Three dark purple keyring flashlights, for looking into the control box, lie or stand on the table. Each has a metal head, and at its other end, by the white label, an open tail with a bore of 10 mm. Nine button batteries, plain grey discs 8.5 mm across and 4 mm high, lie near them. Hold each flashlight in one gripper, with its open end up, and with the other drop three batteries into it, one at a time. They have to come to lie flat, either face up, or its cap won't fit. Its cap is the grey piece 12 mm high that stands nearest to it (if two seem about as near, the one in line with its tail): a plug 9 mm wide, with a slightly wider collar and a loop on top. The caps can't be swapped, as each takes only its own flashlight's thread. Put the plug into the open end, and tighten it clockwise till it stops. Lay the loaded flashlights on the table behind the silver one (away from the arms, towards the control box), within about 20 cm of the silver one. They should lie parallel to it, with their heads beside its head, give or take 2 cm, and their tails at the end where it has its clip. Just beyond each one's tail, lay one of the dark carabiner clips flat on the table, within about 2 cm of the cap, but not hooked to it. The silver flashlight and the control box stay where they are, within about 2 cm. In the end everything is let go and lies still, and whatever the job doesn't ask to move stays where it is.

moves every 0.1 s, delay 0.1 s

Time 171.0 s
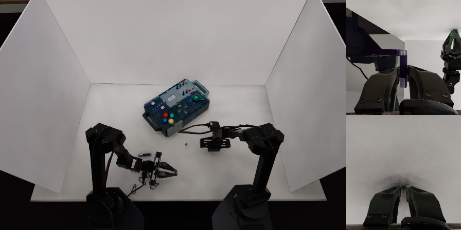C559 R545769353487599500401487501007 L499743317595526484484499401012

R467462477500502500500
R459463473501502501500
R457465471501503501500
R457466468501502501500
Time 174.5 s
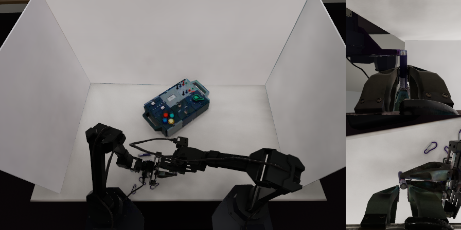C559 R499735317487599502402487518015 L499743317595526484484499401012

hold
hold
hold
R505502515500502499506
R509504529500504498506
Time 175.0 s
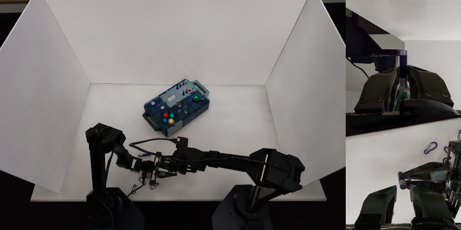C559 R499735317487599502402487517021 L499743317595526484484499401012

R511505534499506498500
R514510535499506498500
R513514535499506498500
R513517538499506497500
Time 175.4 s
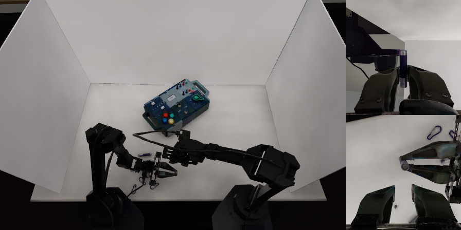C559 R502737327489599502403489523025 L499743317595526484484499401012

R509512528500505498500
R510512528500504498500
R511514532500505498500
R513517538499506498500
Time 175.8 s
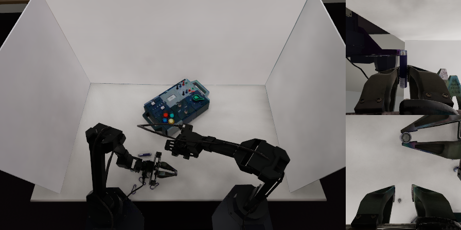C559 R505742337492600502404492528025 L499743317595526484484499401012

R512512529500505499500
R510511528500504499500
R511514531500504498500
R513516537500505497500
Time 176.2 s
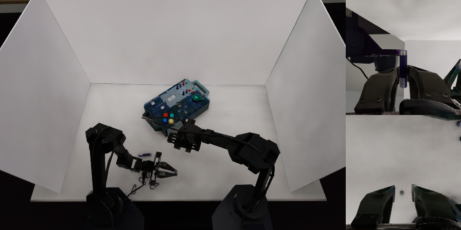C559 R507747347494600501406494533025 L499743317595526484484499401012

R512512529500505498500
R510514522499504498500
R507517518500504499500
R507518516499504498500
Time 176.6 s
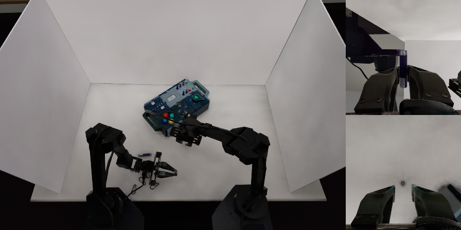C559 R510752356497600501408497538025 L499743317595526484484499401012

R507515515500504499500
R506512513500504499500
R505509511500503499500
R503505509
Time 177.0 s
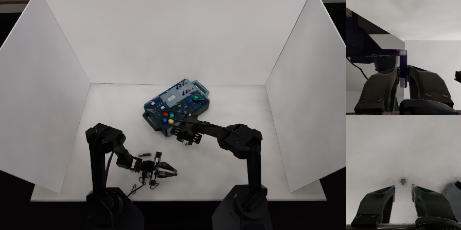C559 R512758361499600500409499541025 L499743317595526484484499401012

R503505506
R503506504
R502507503
R502507503
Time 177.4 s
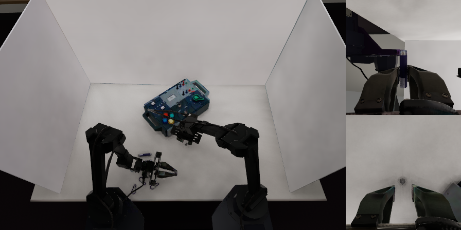C559 R512760362500600500409500541025 L499743317595526484484499401012

R503506503
R503503503
R503501502
R504500502
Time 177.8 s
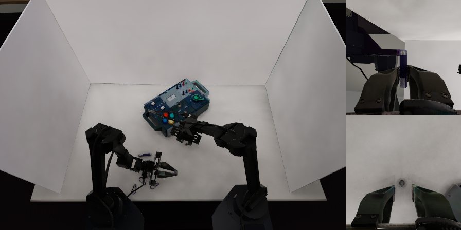C559 R512762362499600500409499541025 L499743317595526484484499401012

R504499502
R503499502
R504499502
R503499501
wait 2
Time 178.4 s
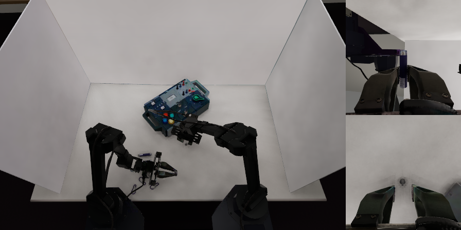C559 R512762363499600500409499542025 L499743317595526484484499401012

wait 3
R500503500
R500506499
R500508499
R501511498
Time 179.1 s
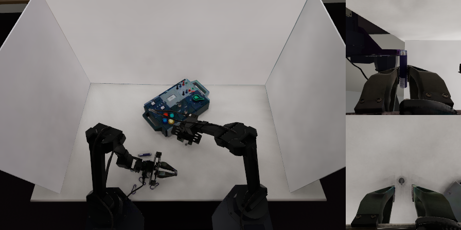C559 R512762363499600501409498542025 L499743317595526484484499401012

R502513497
R503514497
R502511497
R502507498
